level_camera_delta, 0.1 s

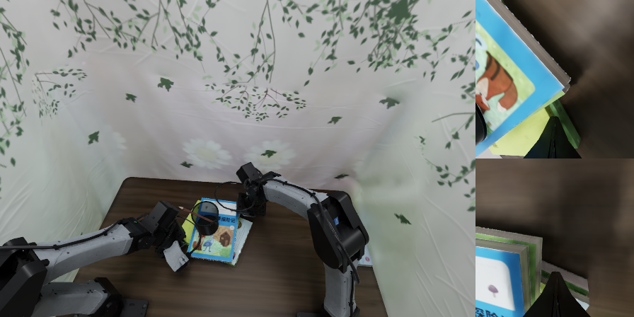R 49 775 443, -22 96 16, 97 23 -7, 0. L -165 789 332, 38 89 26, -73 46 -51, 0. Camera 826, 2 73 68, 100 -3 0

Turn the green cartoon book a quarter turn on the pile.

R495500503500499500500 L508490499504500496500
